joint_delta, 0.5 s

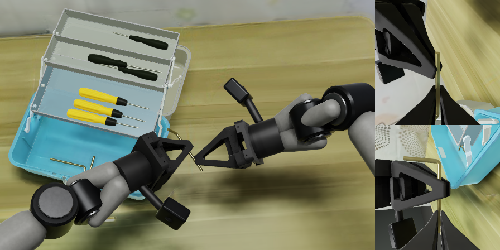R joints -31 30 -34 -78 66 69 -47, 427 -23 143, -15 92 -35, 22 -31 -92, 3. L joints -27 49 -57 -104 -55 -11 0, 450 4 140, 49 -78 -40, -18 36 -92, 4. Camera 183 11 879, 38 -2 -92, -4 -100 0

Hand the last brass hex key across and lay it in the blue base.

R501500501500499501500517 L500500502501502500500496
